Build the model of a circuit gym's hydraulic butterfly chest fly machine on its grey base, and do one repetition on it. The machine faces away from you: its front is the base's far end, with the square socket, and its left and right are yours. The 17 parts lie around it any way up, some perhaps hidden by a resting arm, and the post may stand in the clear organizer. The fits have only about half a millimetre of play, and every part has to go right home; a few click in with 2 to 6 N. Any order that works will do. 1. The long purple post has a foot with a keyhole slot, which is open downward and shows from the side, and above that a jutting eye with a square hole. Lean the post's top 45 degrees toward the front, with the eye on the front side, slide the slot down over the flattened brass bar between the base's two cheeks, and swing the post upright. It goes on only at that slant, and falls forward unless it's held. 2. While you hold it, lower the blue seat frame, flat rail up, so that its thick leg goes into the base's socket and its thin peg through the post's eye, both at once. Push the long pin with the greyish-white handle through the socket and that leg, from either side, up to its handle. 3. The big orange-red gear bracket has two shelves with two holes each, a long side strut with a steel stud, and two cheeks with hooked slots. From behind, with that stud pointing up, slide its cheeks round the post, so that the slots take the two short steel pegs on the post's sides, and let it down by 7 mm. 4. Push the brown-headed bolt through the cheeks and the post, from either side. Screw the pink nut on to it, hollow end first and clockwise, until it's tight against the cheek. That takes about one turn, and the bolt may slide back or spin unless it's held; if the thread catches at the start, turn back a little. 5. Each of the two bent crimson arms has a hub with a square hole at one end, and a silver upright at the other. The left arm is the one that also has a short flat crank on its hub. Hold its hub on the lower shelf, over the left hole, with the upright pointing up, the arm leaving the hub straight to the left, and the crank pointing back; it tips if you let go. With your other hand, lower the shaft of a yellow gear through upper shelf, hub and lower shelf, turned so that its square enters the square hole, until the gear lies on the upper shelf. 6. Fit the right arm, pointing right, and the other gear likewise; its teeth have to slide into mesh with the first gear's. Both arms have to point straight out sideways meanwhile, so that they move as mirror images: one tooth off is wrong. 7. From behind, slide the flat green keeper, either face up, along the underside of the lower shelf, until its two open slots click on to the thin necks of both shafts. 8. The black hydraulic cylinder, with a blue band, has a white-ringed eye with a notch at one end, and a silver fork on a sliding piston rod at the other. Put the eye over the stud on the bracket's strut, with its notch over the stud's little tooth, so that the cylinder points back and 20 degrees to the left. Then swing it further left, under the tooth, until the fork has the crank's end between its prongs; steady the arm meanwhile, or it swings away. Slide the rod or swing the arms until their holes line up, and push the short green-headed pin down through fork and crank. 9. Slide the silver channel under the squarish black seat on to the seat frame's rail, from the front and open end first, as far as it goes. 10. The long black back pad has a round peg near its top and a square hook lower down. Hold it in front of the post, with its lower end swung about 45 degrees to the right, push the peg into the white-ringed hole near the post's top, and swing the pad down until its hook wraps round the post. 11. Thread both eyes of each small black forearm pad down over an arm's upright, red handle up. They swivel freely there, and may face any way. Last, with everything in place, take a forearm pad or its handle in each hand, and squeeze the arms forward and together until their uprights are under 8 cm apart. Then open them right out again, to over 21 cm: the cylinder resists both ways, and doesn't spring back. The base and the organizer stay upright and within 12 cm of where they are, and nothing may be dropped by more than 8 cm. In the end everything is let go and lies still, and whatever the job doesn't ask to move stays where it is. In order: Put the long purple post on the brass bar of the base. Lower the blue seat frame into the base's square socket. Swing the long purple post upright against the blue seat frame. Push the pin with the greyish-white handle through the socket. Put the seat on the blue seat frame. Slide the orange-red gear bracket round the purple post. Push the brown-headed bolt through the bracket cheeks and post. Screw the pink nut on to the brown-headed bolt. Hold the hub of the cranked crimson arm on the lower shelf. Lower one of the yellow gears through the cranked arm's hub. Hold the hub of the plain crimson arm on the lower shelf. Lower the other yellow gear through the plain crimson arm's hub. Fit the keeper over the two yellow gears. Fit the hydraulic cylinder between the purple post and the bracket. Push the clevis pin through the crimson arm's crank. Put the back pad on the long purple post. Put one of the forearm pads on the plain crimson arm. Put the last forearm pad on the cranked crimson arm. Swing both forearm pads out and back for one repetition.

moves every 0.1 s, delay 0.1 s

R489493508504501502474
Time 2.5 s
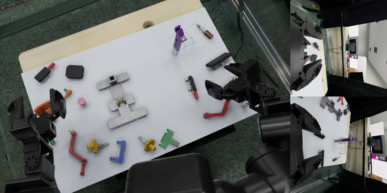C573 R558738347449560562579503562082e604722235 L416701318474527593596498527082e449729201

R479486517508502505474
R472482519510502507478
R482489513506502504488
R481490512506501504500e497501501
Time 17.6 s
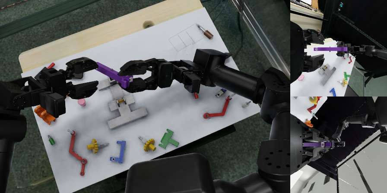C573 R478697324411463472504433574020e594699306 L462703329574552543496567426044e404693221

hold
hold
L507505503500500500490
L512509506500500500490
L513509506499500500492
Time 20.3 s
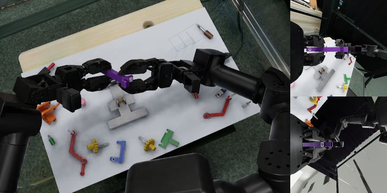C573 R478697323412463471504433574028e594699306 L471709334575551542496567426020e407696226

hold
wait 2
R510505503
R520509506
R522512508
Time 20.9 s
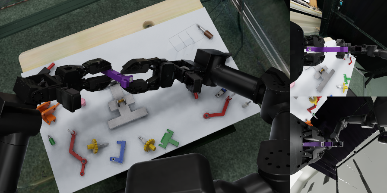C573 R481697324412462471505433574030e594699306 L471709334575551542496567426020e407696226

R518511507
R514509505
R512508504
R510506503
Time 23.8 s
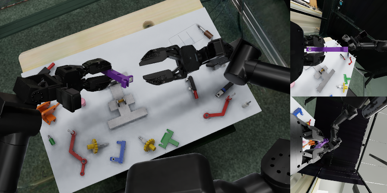C573 R495691328407482467471479593030e618677304 L471709334575551542496567426020e407696226

R503494496487496489500
R504495496487496489500
R504495497487497489500
R504497497487498489500
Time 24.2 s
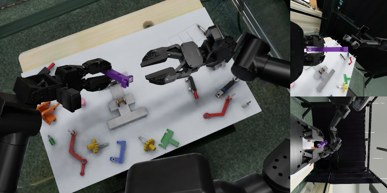C573 R496689327407491465464504593030e622670302 L471709334575551542496567426020e407696226

R504498497487498489500
R504501497487498488500
R504502498487499489500
R504504499487499489500
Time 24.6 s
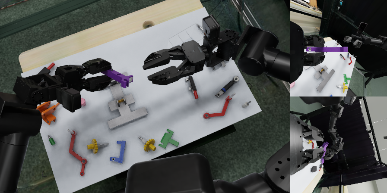C573 R498690326407500463465529589030e625666301 L471709334575551542496567426020e407696226

R505507499487499488500
R505508500488500488500
R505511501488501488500
R504513501487501488500
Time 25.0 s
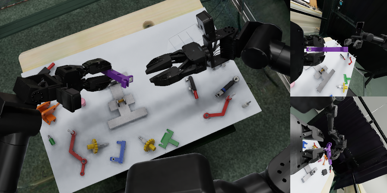C573 R499693324408507461470550581030e625663301 L471709334575551542496567426020e407696226

R504515501487502488500
R504517501488502489500
R504520501487502488500
R504523501487503488500
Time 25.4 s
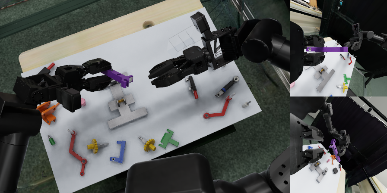C573 R501701323410517460483571568030e623663303 L471709334575551542496567426020e407696226

R504524502488503488500
R504528501487503487500
R503529501487504488500
R504533502487504488500
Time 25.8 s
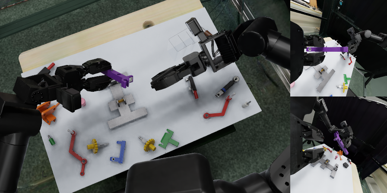C573 R502711323412525460500585553030e620664306 L471709334575551542496567426020e407696226

R504536501487504487500
R504537501488505487500
R504538502489505488500
R503526502493503492500
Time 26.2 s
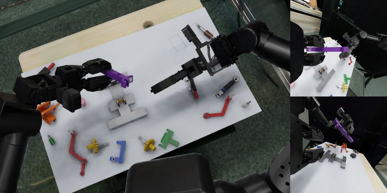C573 R503725323415534460519591536030e616667309 L471709334575551542496567426020e407696226

R502526501493503493500
R501532502491505491500
R503526500493503493500
R503513502497501496500 L499505502500503507490
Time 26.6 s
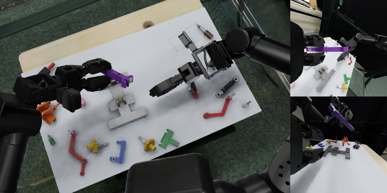C573 R503736322417538459530592525030e612670311 L471709334575551542496567426020e407696226

R501507503499501498500 L498509505501505515490
R501505502 L499507507502506517490
R501503502 L499507507502506517490
R501501502 L499508507502506517490
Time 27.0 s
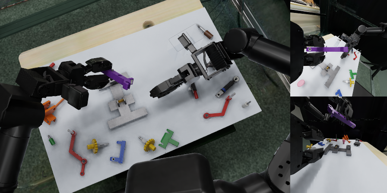C573 R504738323418540459533592523030e610671312 L470712335566565538478565427020e408693232

R501501501 L499508506502506517490
L498508506502505518490
L498508507503505518490
L499507507504505517490
